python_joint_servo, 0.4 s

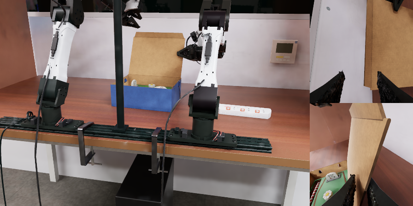R joints -3 122 86 5 -77 -16, 498 -118 203, 26 96 -11, 93 -28 -24, 13. L joints -10 114 127 -53 31 85, 501 82 342, 57 -61 -56, -68 4 -73, 45. Camera -749 -257 367, 93 19 -31, 20 -98 1
right.servo_j([-0.061, 2.128, 1.502, 0.085, -1.344, -0.286])
right.gripper.move(0.013)
left.servo_j([-0.173, 1.994, 2.219, -0.929, 0.533, 1.492])
left.gripper.move(0.045)

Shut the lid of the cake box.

right.servo_j([-0.059, 2.136, 1.511, 0.075, -1.338, -0.285])
right.gripper.move(0.012)
left.servo_j([-0.169, 2.016, 2.221, -0.924, 0.541, 1.499])
